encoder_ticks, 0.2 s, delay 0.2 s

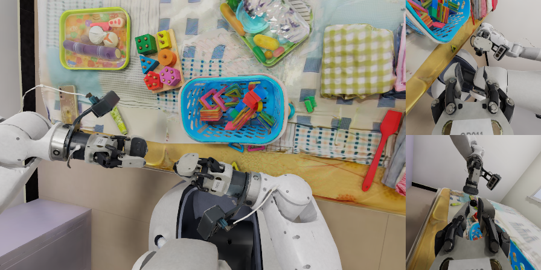R joints -90 -75 61 -61 -123 -13 -65, 332 33 229, 31 91 28, 78 -41 47, 15. L joints 53 -53 -27 -64 -27 -33 -69, 358 110 246, -23 -86 -45, -31 -37 87, 47. Camera 454 -177 701, -10 31 -95, -3 -95 -31
1026,1191,2738,1356,648,1901,1303,15,2654,1445,1744,1315,1744,1677,1261,47

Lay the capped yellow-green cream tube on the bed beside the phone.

1012,1213,2737,1282,556,2028,1377,0,2665,1545,1764,1226,1801,1812,1370,48
